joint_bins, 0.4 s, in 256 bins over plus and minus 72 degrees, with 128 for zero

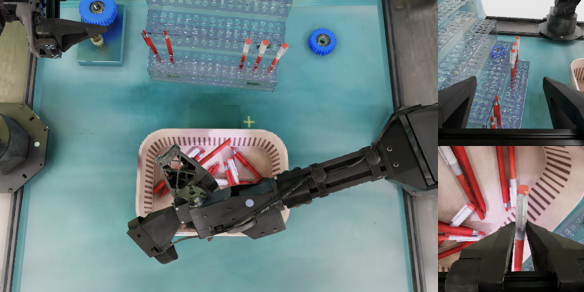R joints 17 33 -22 -26 78 -18, -69 46 125, 40 16 -90, 68 62 40, 9. L joints 67 -29 56 83 -62 -63, 180 194 269, 9 -99 -13, -100 -10 1, 62. Camera -161 6 793, 21 -2 -98, 0 -100 2

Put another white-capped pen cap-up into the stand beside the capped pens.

131 113 161 93 133 214 0 128 128 128 128 128 128 254
